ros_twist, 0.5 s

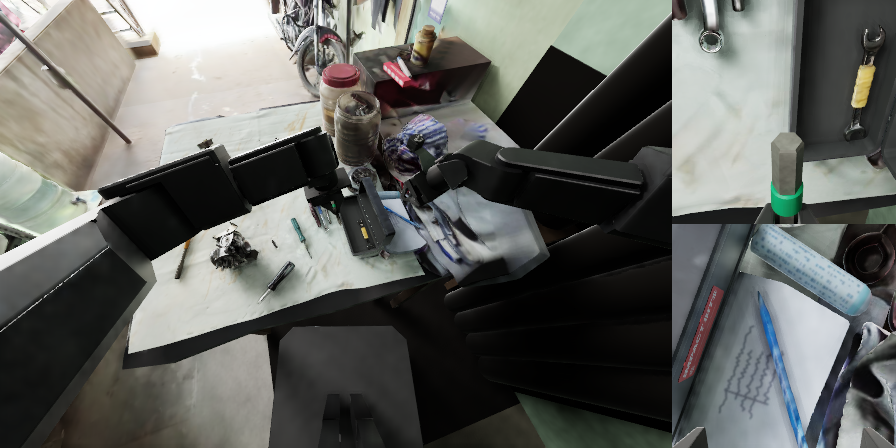R 558 -173 152, 35 24 -91, 57 -82 0, 56. L 519 27 135, -15 -22 -96, 26 -95 18, 8. Base. Camera 220 25 580, 50 0 -87, -1 -100 -1

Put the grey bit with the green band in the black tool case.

right_twist: {linear: {x: 0.000, y: 0.000, z: 0.000}, angular: {x: 0.00, y: 0.00, z: 0.00}}
right_gripper: {position: 0.058}
left_twist: {linear: {x: -0.029, y: -0.077, z: -0.088}, angular: {x: -0.02, y: 0.02, z: -0.07}}
left_gripper: {position: 0.000}
cmd_vel: {linear: {x: 0.000, y: 0.000}, angular: {z: -0.001}}
